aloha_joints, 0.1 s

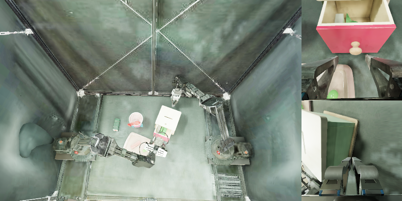R joints -57 42 -23 25 98 128, 311 -152 68, -60 10 -79, 79 -9 -61, 2. L joints -14 38 -2 -122 -66 65, 41 -44 50, 72 -25 -65, -35 -94 -2, 50. Camera -221 -1 1237, 44 1 -90, 3 -100 0
[-0.252, 0.655, -0.042, -2.136, -1.144, 1.137, 0.99, -0.989, 0.739, -0.400, 0.436, 1.714, 2.236, 0.04]

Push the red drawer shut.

[-0.252, 0.655, -0.042, -2.135, -1.144, 1.137, 1.00, -1.003, 0.769, -0.389, 0.479, 1.725, 2.249, 0.03]
